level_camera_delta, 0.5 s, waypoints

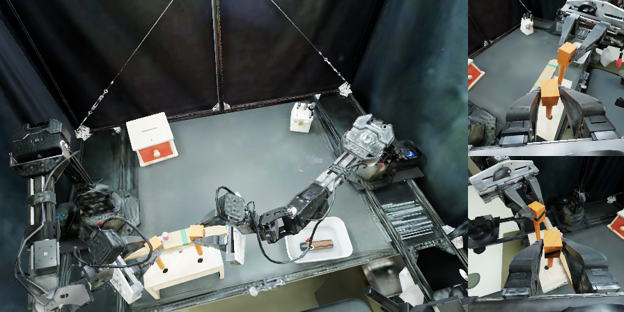R -88 622 261, -94 34 2, 2 -1 100, 25. L -182 630 234, 66 41 63, 69 0 -73, 26. Camera 905, -1 79 61, 100 1 0

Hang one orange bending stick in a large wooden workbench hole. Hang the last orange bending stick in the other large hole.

R503501492498500504484 L498501497501501499484
